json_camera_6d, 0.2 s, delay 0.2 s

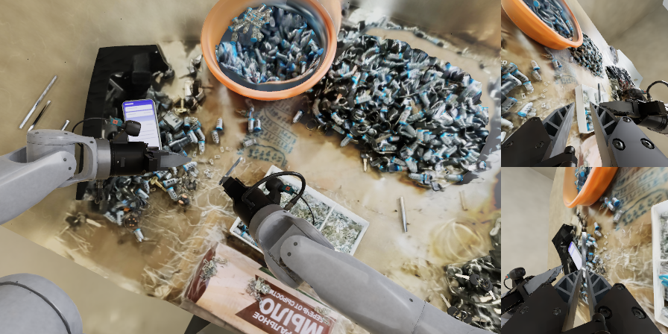R -50 28 834, -52 -45 73, 50 54 68, 5. L -137 -12 837, 86 0 51, 50 20 -84, 23. Camera 953, 0 -30 -95
{"right": {"position": [-0.050, 0.028, 0.834], "rotation": [0.696, -0.716, 0.057, 0.496, 0.536, 0.683], "gripper": 0.005}, "left": {"position": [-0.137, -0.012, 0.837], "rotation": [0.097, -0.980, -0.172, 0.498, 0.198, -0.844], "gripper": 0.023}}

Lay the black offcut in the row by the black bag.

{"right": {"position": [-0.065, 0.028, 0.836], "rotation": [0.700, -0.712, 0.066, 0.479, 0.535, 0.695], "gripper": 0.000}, "left": {"position": [-0.092, 0.003, 0.830], "rotation": [0.095, -0.986, -0.136, 0.410, 0.163, -0.898], "gripper": 0.024}}
